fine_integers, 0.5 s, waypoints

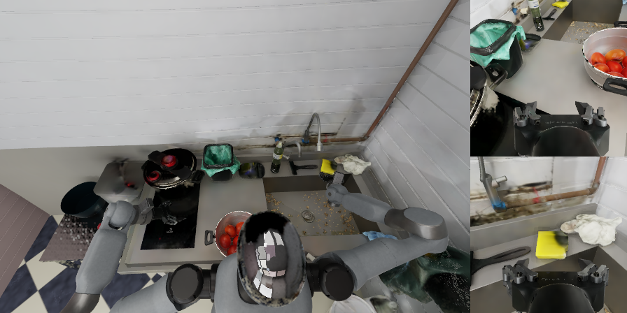R 598 -526 84, 77 -34 -53, -40 -91 0, 93. L 338 327 202, 39 -58 -72, -90 -42 -14, 74. Camera -121 61 1114, 66 0 -75, -4 -100 -3
59764,-52570,8448,25309,-5336,13957,9256,33778,32668,20211,22159,-14928,10033,7421

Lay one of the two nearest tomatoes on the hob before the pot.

59792,-52490,8521,25239,-5391,13919,9351,33173,16680,19211,17507,-20259,7462,7377
